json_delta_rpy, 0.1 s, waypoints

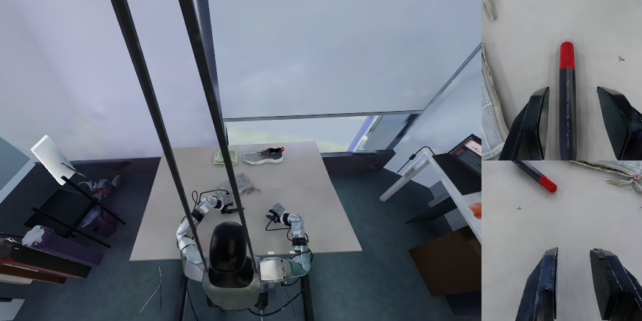R 306 -166 67, 41 74 -54, 87 -49 -1, 26. L 342 39 44, 14 -66 -74, -97 -23 2, 37. Camera -129 -52 1052, 63 4 -77, 4 -100 -2

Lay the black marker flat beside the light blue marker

{"right": {"position": {"x": 0.0, "y": 0.8, "z": 0.2}, "rotation": {"roll": -0.2, "pitch": 0.2, "yaw": 0.3}}, "left": {"position": {"x": 4.0, "y": 0.2, "z": -28.0}, "rotation": {"roll": 0.8, "pitch": 0.1, "yaw": 0.2}, "grip": 0.43}}
